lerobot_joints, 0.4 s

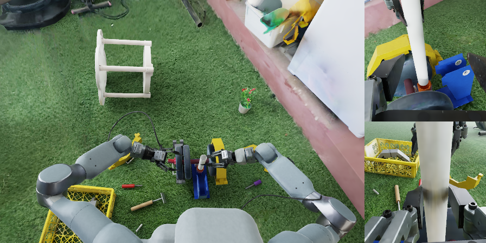R joints -31 42 -28 85 38 16 -59, 389 -19 336, -7 96 -29, 99 10 10, 28. L joints -10 -34 84 -81 -55 -38 53, 379 87 335, -16 -93 -34, -96 22 -15, 71. Camera 63 58 1472, 43 2 -90, 3 -100 -1
{"right_j1.pos": -30.9, "right_j2.pos": 41.7, "right_j3.pos": -27.7, "right_j4.pos": 84.7, "right_j5.pos": 37.9, "right_j6.pos": 16.1, "right_j7.pos": -59.2, "right_grip.pos": 28, "left_j1.pos": -10.0, "left_j2.pos": -34.1, "left_j3.pos": 84.2, "left_j4.pos": -81.3, "left_j5.pos": -55.2, "left_j6.pos": -37.9, "left_j7.pos": 53.1, "left_grip.pos": 70}

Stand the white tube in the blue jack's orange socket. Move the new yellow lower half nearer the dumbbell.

{"right_j1.pos": -30.9, "right_j2.pos": 41.7, "right_j3.pos": -27.7, "right_j4.pos": 84.7, "right_j5.pos": 37.8, "right_j6.pos": 16.1, "right_j7.pos": -59.2, "right_grip.pos": 0, "left_j1.pos": -4.1, "left_j2.pos": -32.7, "left_j3.pos": 78.2, "left_j4.pos": -82.6, "left_j5.pos": -55.2, "left_j6.pos": -38.3, "left_j7.pos": 52.2, "left_grip.pos": 69}
